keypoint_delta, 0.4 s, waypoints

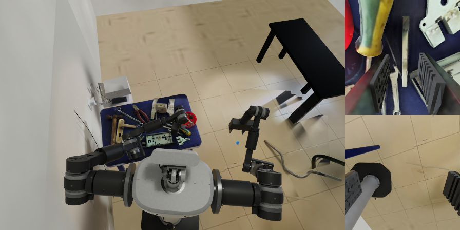R 464 1320 622, -3 100 -1, 100 3 -7, 80. L 51 1349 646, -1 100 0, -32 0 -95, 28. Camera 1401, 1 87 49, 100 -2 0

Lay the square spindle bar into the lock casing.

R502499502 L499535498502501508496500491
